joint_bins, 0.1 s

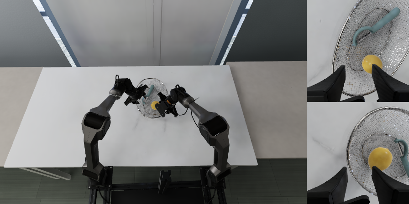R joints 31 113 -85 14 53 -107, 364 -45 107, 13 27 -95, 75 60 27, 41. L joints -22 116 -93 -19 57 -48, 422 93 123, 17 -32 -93, 53 -77 36, 46. Camera -150 5 1058, 51 1 -86, 0 -100 -1

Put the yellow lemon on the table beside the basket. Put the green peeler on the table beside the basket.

128 129 125 129 129 142 137 128 131 124 128 129 134 115
